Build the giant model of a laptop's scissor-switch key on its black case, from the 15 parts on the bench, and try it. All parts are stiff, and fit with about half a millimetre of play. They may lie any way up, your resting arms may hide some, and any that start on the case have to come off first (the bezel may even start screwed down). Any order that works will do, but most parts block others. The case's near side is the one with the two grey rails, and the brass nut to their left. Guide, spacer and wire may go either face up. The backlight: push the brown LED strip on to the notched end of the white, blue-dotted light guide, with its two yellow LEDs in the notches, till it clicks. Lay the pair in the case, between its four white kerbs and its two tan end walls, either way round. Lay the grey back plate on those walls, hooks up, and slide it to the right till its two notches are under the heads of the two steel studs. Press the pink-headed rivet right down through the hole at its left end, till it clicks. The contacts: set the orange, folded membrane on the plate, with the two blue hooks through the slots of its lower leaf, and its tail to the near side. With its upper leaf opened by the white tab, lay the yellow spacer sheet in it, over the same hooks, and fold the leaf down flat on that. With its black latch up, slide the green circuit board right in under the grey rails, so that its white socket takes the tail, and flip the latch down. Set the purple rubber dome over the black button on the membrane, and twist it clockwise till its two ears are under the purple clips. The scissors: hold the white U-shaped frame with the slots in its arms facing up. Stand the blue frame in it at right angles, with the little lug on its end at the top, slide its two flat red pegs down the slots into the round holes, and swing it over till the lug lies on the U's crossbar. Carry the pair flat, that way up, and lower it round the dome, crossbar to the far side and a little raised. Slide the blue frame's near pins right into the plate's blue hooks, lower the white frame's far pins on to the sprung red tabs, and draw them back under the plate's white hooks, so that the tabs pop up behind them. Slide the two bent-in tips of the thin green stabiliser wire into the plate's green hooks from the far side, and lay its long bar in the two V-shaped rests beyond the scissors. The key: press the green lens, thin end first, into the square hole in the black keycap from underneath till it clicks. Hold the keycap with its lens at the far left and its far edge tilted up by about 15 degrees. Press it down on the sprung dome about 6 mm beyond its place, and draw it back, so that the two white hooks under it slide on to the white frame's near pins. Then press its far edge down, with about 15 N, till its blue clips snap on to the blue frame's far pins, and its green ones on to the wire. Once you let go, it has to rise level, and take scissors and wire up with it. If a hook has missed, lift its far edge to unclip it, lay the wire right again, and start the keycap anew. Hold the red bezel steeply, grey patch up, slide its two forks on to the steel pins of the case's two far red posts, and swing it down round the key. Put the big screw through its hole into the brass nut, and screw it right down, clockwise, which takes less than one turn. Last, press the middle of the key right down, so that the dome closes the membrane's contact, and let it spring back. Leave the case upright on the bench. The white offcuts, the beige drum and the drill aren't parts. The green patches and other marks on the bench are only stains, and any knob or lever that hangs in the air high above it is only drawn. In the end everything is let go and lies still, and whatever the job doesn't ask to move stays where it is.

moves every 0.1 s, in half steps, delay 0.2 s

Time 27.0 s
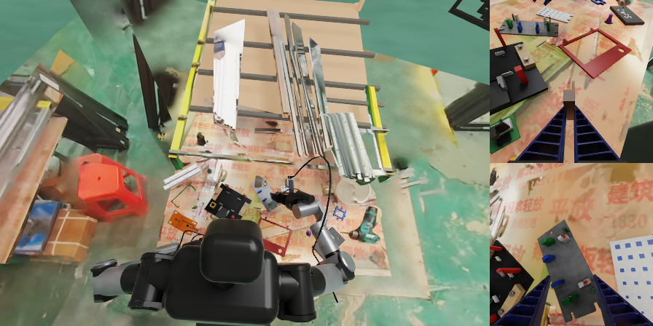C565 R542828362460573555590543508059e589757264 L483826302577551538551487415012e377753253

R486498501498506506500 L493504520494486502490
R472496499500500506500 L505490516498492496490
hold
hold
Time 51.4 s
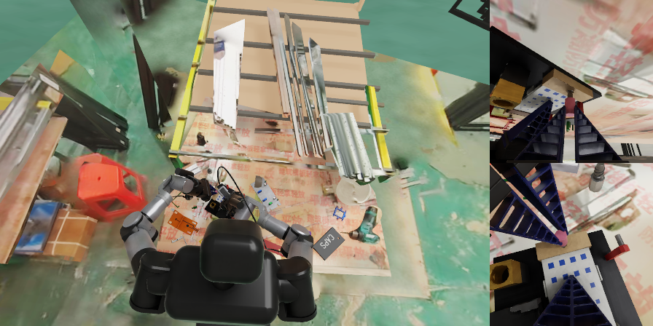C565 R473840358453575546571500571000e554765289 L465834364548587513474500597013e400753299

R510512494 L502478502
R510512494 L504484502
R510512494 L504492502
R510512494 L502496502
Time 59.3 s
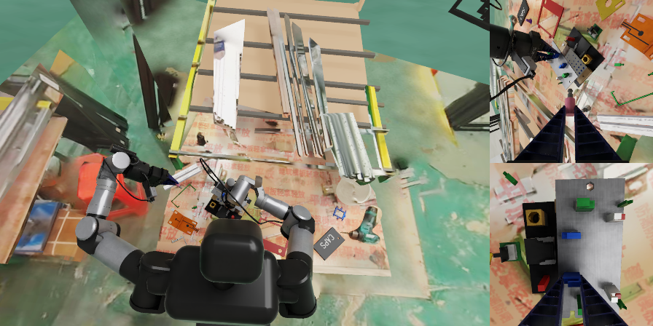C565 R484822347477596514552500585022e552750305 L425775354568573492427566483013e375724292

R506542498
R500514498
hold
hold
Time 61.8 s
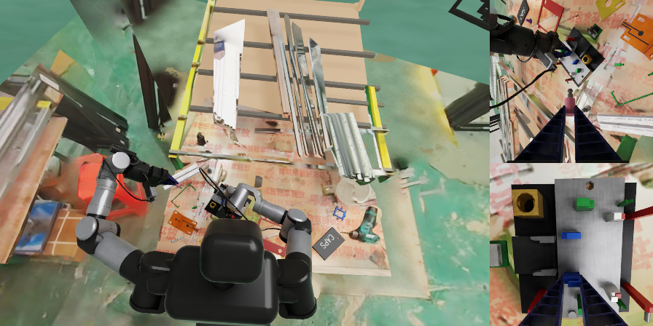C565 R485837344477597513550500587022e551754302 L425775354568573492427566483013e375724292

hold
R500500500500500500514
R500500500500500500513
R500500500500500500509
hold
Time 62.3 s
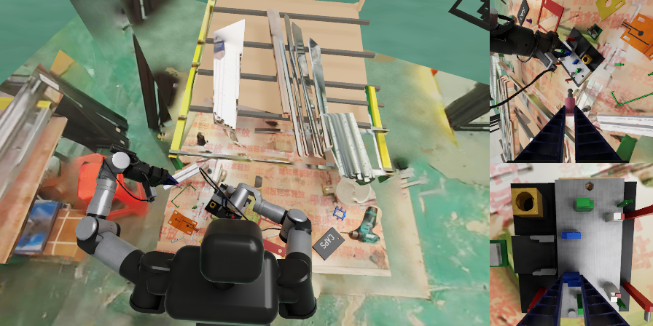C565 R485837344477597513550500587028e551753302 L425775354568573492427566483013e375724292

R502478498
R506456496
R506426494
R508408492
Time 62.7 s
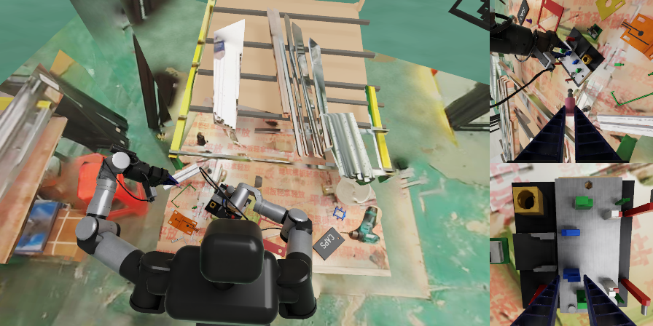C565 R486833344478597513550500586033e553752303 L425775354568573492427566483013e375724292

R502438498
R496480500
hold
hold
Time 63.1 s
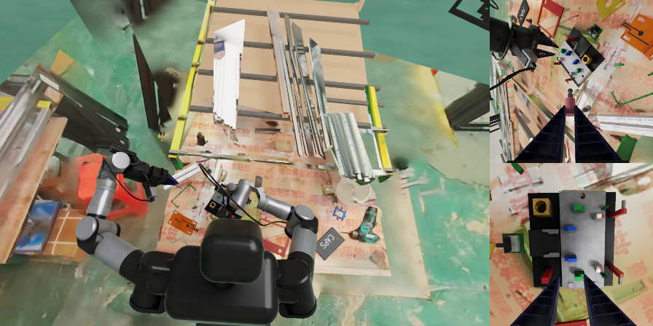C565 R488821343478597513550500587033e557749305 L425775354568573492427566483013e375724292

hold
R538472504495526520528 L528532507522516505490
R574440510492552540528 L553564515546532510490
R595428519488560545540 L570574511550538510490
R586426512486558549530 L568574511547538512490
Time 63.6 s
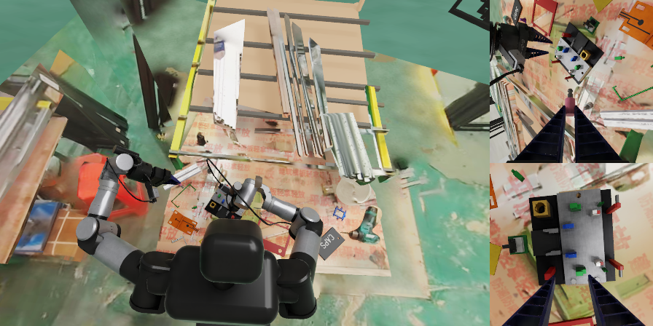C565 R492817343470594514561508579052e564749301 L428780356565576495424565497013e375726292

R593426517482558549531 L568574511545540514490
R593428515478554549518 L568574511545540516490
R595428521474552549508 L568574511545540518490
R597430521471550551500 L570574509543542518490
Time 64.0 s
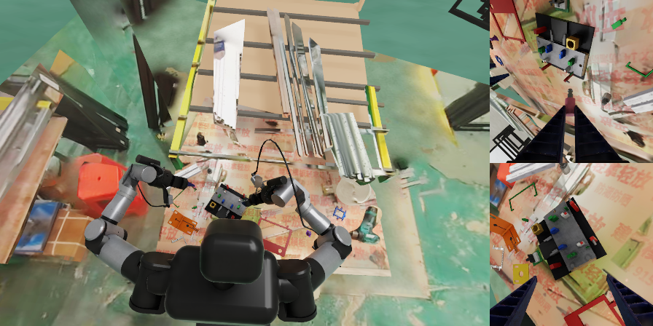C565 R511801345445581520579542545098e588747285 L442796359557582506424550540013e378735291

R561460515485530527500 L570572511541542520490
R524492507496510506500 L569572513541542522490
L564572511535540522490
L556576509529536519490
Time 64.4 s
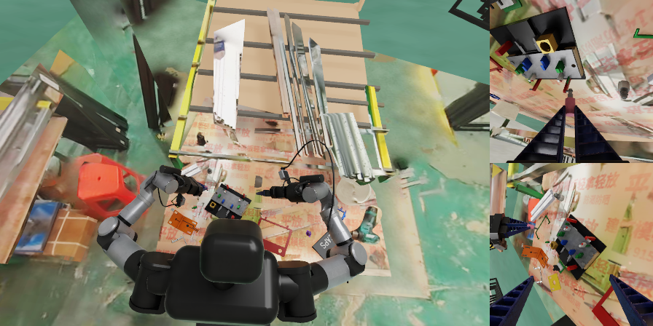C565 R525790348431568525572567516102e597744274 L457814363547586519438516577013e386744293

L530570507517518511490
L510566502504504504490
L496540502
L498512500e506512494
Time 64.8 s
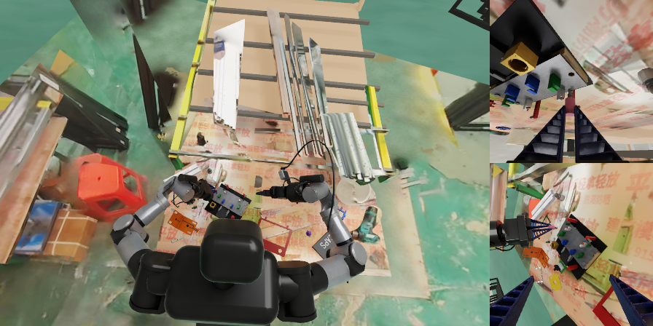C565 R525790348431568525572567516102e597744274 L465827364543587524451500587013e392750296

Le502508494
hold
hold
hold
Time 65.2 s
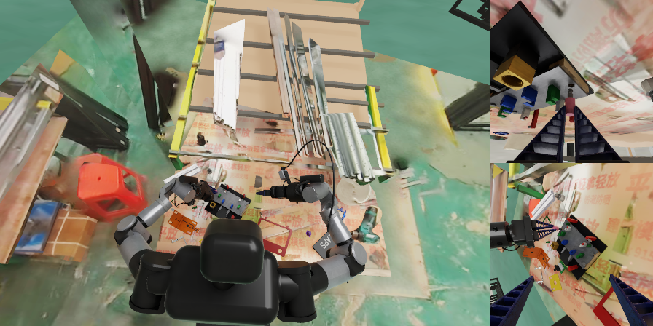C565 R525790348431568525572567516102e596744274 L465830364542588524450500587013e394753295

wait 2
L500506502
L500510500
L498510500
L498510500
L498510500
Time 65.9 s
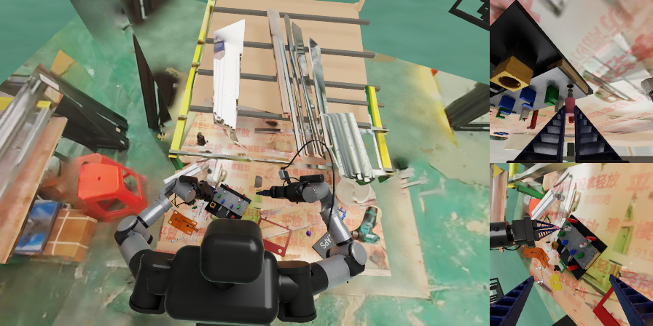C565 R525790348431568525572567516102e596744274 L465831364542587524451500587013e395753295

L500508498
L500506498
L500508500
L500510500
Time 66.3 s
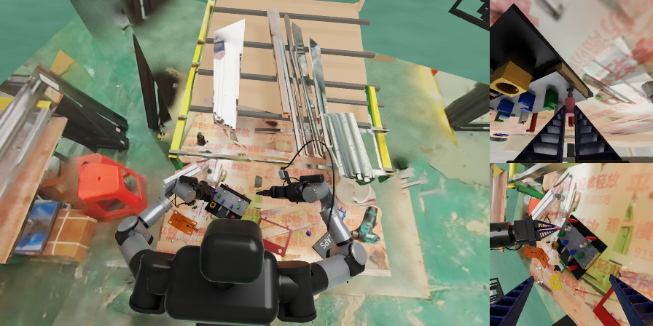C565 R525790348431568525572567516102e596744274 L465832364542587524451500587013e395754295

L500512500
L500508500
L498508500
L500510500
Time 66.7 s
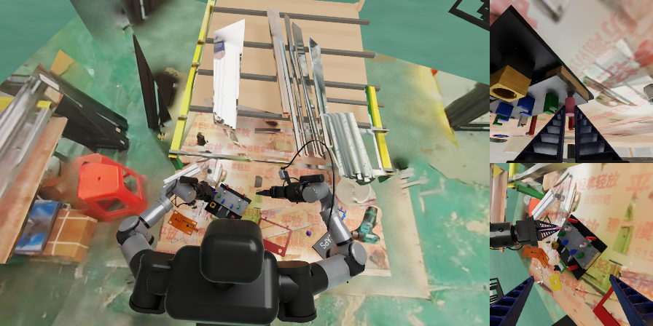C565 R525790348431568525572567516102e596744274 L465834364542588524451500587013e396754295

L500510500
L498508500
L500506500
L500506500
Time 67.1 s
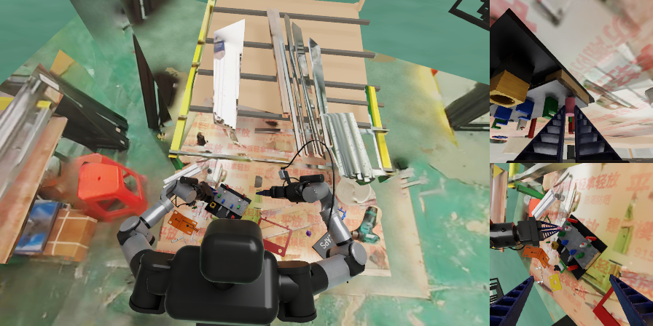C565 R525790348431568525572567516102e596744274 L465836364542588524451500587013e397755295

L500506500
L500506500
L498504500
L498504498
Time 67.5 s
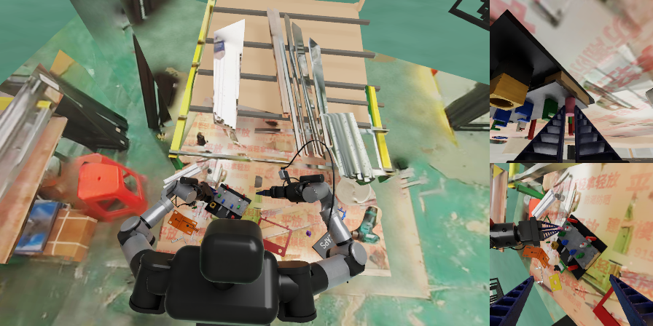C565 R525790348431568525572567516102e596744274 L465836365542587524451500587014e397755295

L498504498
L498504498
L498504498
L498504498
L498504498
L498504498
L498504498
L498504498
L498504498
L498504498
L498504498500500500514
L498504498500500500514
L498504498500500500510
hold
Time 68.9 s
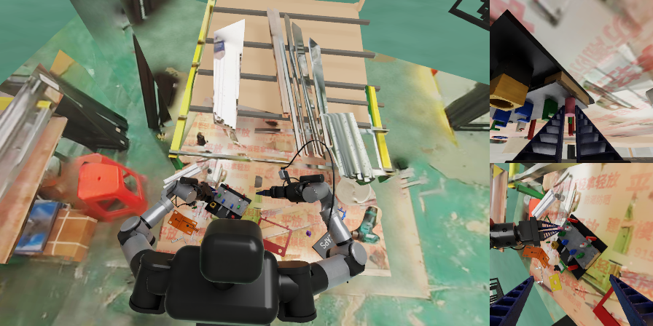C565 R525790348431568525572567516102e596744274 L465837364542587524451500587024e397755294

L496490498
L492478496
L490470498
L494474498
